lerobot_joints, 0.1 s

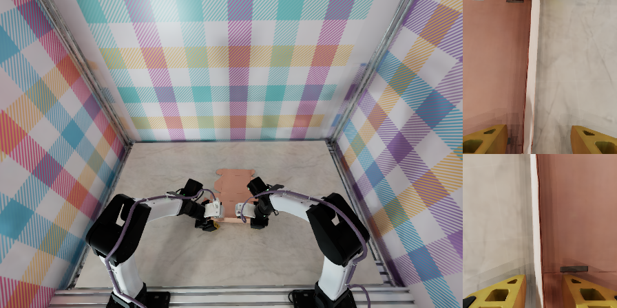R joints 31 107 62 -37 -11 -53, 281 -99 15, 1 23 -97, 100 -8 -1, 24. L joints -25 108 54 -17 40 59, 281 55 27, -5 -68 -73, -100 4 3, 43. Camera -56 -8 860, 64 0 -77, -1 -100 -1
{"right_j1.pos": 31.4, "right_j2.pos": 107.1, "right_j3.pos": 62.1, "right_j4.pos": -36.7, "right_j5.pos": -11.1, "right_j6.pos": -53.2, "right_grip.pos": 26, "left_j1.pos": -25.4, "left_j2.pos": 107.7, "left_j3.pos": 54.0, "left_j4.pos": -16.7, "left_j5.pos": 39.5, "left_j6.pos": 59.2, "left_grip.pos": 46}

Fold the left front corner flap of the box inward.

{"right_j1.pos": 31.4, "right_j2.pos": 107.1, "right_j3.pos": 62.1, "right_j4.pos": -36.7, "right_j5.pos": -11.1, "right_j6.pos": -53.2, "right_grip.pos": 26, "left_j1.pos": -25.2, "left_j2.pos": 106.7, "left_j3.pos": 54.1, "left_j4.pos": -16.5, "left_j5.pos": 40.4, "left_j6.pos": 59.0, "left_grip.pos": 47}
